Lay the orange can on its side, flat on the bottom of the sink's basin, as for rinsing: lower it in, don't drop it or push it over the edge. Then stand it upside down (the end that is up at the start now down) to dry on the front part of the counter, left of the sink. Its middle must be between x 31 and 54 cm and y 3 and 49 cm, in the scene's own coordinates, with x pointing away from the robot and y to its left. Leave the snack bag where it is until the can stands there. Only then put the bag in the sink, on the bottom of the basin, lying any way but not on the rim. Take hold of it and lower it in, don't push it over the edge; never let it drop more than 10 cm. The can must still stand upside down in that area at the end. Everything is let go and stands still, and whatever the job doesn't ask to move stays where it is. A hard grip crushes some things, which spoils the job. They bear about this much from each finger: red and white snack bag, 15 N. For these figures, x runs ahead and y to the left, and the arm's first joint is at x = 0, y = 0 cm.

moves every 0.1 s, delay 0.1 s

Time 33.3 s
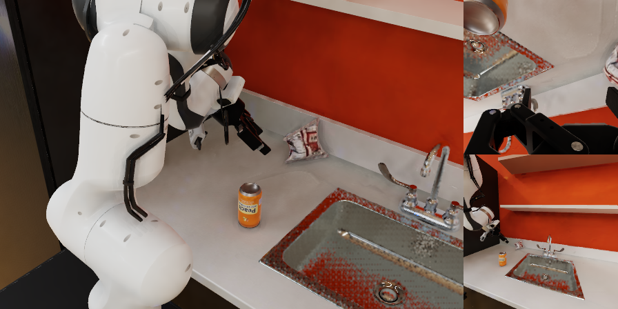C533 R523669528565575513480500598087e475552424

R520513543500483510500
R517515538500486509500
R521516541501485509500e528519522
R522518545501484510500e532522524
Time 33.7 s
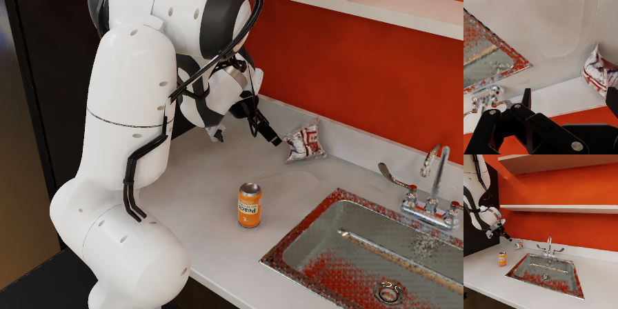C533 R527669535557579522466498594087e479554425

R517516539500487509500
R517517540500488509500
R515517540500488510500
R515517539500488510500
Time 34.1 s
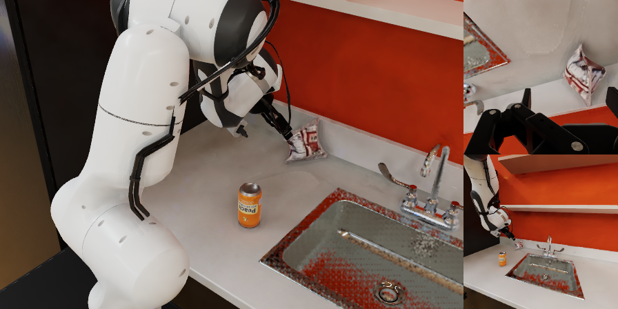C533 R533670545546583532450495587087e486558428

R512516531500492508500
R510516528500493508500
R507516526500494507500
R506514525500495507500
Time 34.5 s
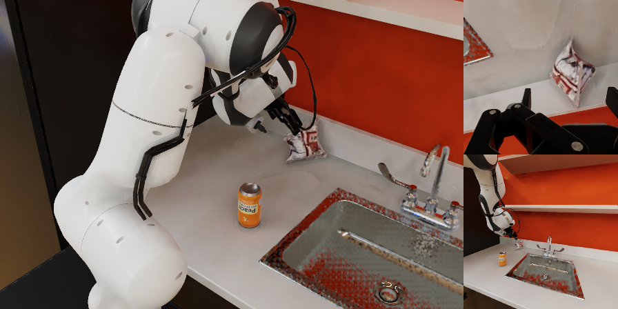C533 R537671551540585535443493582087e491561430

R506514523501496507500
R505514521501496507500
R504514518500497506500
R504514517500498506500
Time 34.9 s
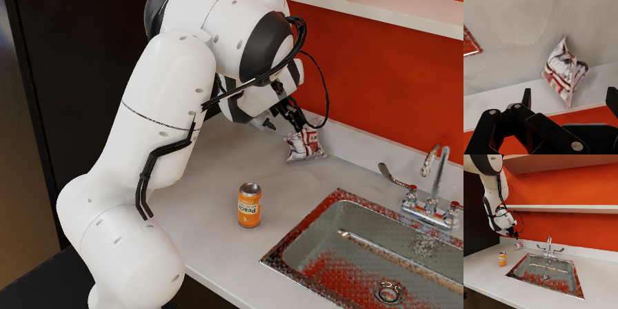C533 R539672555535586538437491578087e495564431

R504514517500498506500
R503513517500498506500
R503513515500499506500
R502513512501500505500
